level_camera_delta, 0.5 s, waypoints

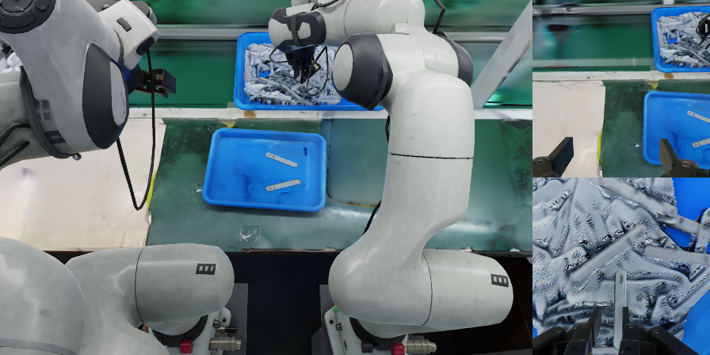R 100 904 844, 0 100 -1, 69 -1 -73, 26. L -236 537 467, 0 89 46, 100 1 -1, 88. Camera 923, -1 88 47, 100 1 0

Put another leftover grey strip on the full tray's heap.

R491444443500508500501
